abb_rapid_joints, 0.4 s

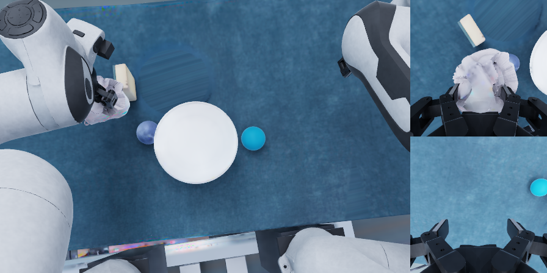R joints -16 -23 -1 -147 0 123 109, 388 -367 271, 0 0 -100, -16 99 0, 85. L joints 27 -17 -33 -147 -13 131 -7, 425 207 219, 0 -1 -100, -56 -83 1, 56. Camera 125 10 994, 22 -3 -97, -15 -99 0
T_ROB_R: MoveAbsJ [-16.1,-23.3,-0.7,-146.6,-0.3,123.3,109.3], vmax, fine, tool0;
T_ROB_R: g_MoveTo 84.8;
T_ROB_L: MoveAbsJ [27.2,-17.3,-32.6,-146.7,-13.4,131.3,-6.5], vmax, fine, tool0;
T_ROB_L: g_MoveTo 56.3;

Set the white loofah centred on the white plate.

T_ROB_R: g_MoveTo 85.0;
T_ROB_L: MoveAbsJ [19.5,-24.0,-33.7,-151.0,-16.8,129.3,0.0], vmax, fine, tool0;
T_ROB_L: g_MoveTo 16.5;
